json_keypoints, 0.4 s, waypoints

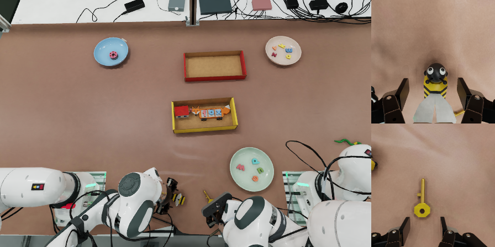R -79 -86 33, 28 16 -95, 54 -84 2, 49. L -45 99 33, -13 -28 -95, 94 -34 -3, 69. Camera -12 26 938, 33 2 -94, -1 -100 -2
{"right": {"points": [-112.6, -105.4, 147.0, -97.8, -57.0, 32.8, -60.4, -115.5, 33.9]}, "left": {"points": [-29.1, 132.3, 147.1, -3.1, 83.8, 31.5, -87.2, 113.9, 34.5]}}

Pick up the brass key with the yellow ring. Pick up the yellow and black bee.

{"right": {"points": [-106.5, -95.7, 130.6, -91.2, -44.5, 17.6, -53.6, -103.7, 17.6]}, "left": {"points": [-28.9, 130.3, 140.4, -0.6, 79.5, 26.3, -84.1, 111.9, 26.3]}}
